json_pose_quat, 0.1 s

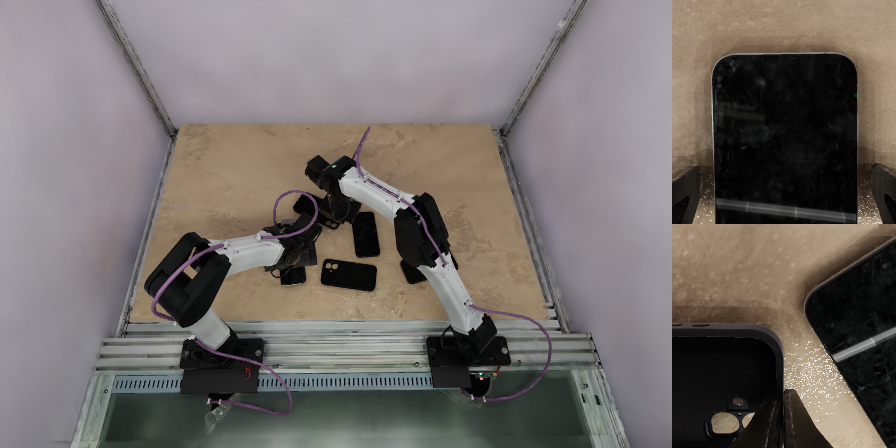R 369 4 37, 8 -7 -99, -48 -88 2, 1. L 260 149 16, 36 6 -93, 15 -99 -1, 88. Camera -172 34 970, 49 -1 -87, -1 -100 1
{"right": {"position": [0.369, 0.004, 0.037], "rotation": [0.023, 0.967, -0.248, 0.049], "gripper": 0.001}, "left": {"position": [0.260, 0.149, 0.016], "rotation": [0.019, -0.980, -0.071, -0.186], "gripper": 0.088}}

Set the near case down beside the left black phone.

{"right": {"position": [0.375, -0.002, 0.034], "rotation": [0.026, 0.964, -0.258, 0.061], "gripper": 0.000}, "left": {"rotation": [0.019, -0.980, -0.071, -0.187]}}
